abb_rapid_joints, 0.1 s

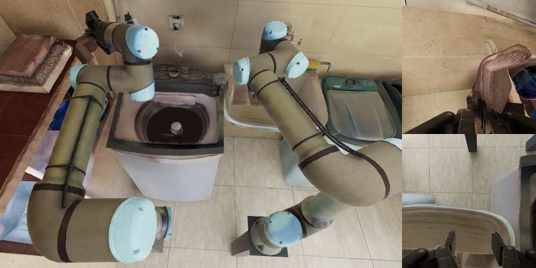R joints -66 -94 -86 -93 85 24, 529 -249 330, 0 -9 -100, 0 100 -9, 51. L joints -88 -79 -99 -30 136 251, 516 387 612, 59 74 -32, -21 -24 -95, 10. Camera -138 5 1059, 53 0 -85, 4 -100 2
T_ROB_R: MoveAbsJ [-66.4,-93.7,-86.3,-92.5,84.6,24.5], vmax, fine, tool0;
T_ROB_R: g_MoveTo 50.7;
T_ROB_L: MoveAbsJ [-87.7,-78.8,-98.6,-29.9,136.3,251.4], vmax, fine, tool0;
T_ROB_L: g_MoveTo 9.5;

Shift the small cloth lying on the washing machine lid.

T_ROB_R: g_MoveTo 50.0;
T_ROB_L: MoveAbsJ [-87.2,-77.7,-96.3,-32.3,139.6,250.3], vmax, fine, tool0;
T_ROB_L: g_MoveTo 0.4;
